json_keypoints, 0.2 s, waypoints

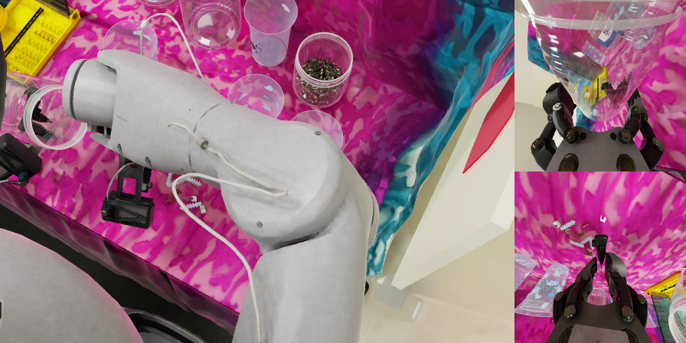R 325 117 74, 0 0 -100, -30 95 0, 14. L 298 325 104, 99 9 -10, -3 -59 -81, 98. Camera 136 -182 946, 28 15 -95, 48 -88 0
{"right": {"points": [325.0, 116.7, 193.6, 330.5, 100.9, 73.5, 320.4, 133.0, 73.6]}, "left": {"points": [179.2, 314.8, 115.9, 296.3, 290.7, 56.2, 300.0, 359.6, 151.5]}}

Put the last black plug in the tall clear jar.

{"right": {"points": [321.0, 122.1, 223.5, 320.8, 115.8, 103.3, 320.5, 135.7, 103.9]}, "left": {"points": [179.3, 315.3, 116.8, 296.7, 302.4, 73.0, 299.6, 348.1, 135.0]}}
